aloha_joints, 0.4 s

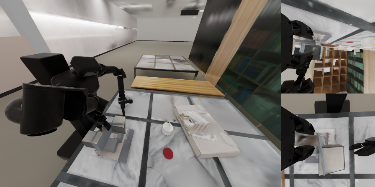R joints 52 -146 -45 -152 -113 44 -27, 169 -133 199, 1 9 -100, 100 -4 1, 43. L joints 142 110 77 -107 125 0 -44, 247 92 123, 38 -92 -11, 7 -9 99, 54. Camera 524 -476 856, -13 80 -59, 99 17 1
[2.481, 1.922, 1.339, -1.874, 2.180, 0.006, -0.772, 0.66, 0.910, -2.551, -0.782, -2.653, -1.980, 0.763, -0.466, 0.52]

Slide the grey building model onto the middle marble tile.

[2.481, 1.922, 1.339, -1.874, 2.180, 0.006, -0.772, 0.67, 0.949, -2.560, -0.761, -2.641, -1.949, 0.751, -0.483, 0.00]
